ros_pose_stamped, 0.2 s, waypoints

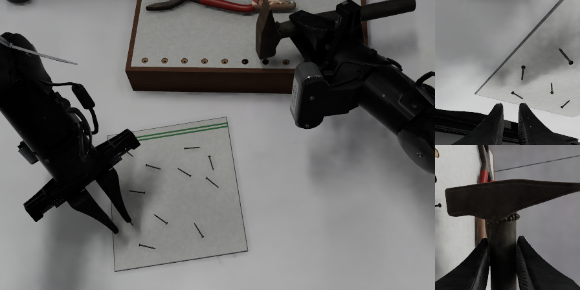R 460 -17 109, 75 64 -18, 28 -5 96, 21. L 232 200 45, -44 -42 -80, 67 -74 2, 12. Camera 3 3 707, 44 11 -89, 7 -99 -9
right_pose: {position: {x: 0.4602, y: -0.0167, z: 0.1095}, orientation: {x: 0.395, y: 0.659, z: 0.608, w: 0.202}}
right_gripper: {position: 0.0206}
left_pose: {position: {x: 0.2318, y: 0.2000, z: 0.0447}, orientation: {x: 0.885, y: 0.340, z: -0.294, w: 0.122}}
left_gripper: {position: 0.0117}

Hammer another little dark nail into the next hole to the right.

right_pose: {position: {x: 0.4592, y: -0.0135, z: 0.0950}, orientation: {x: 0.374, y: 0.680, z: 0.586, w: 0.232}}
right_gripper: {position: 0.0000}
left_pose: {position: {x: 0.2458, y: 0.1968, z: 0.0485}, orientation: {x: 0.887, y: 0.344, z: -0.276, w: 0.136}}
left_gripper: {position: 0.0120}
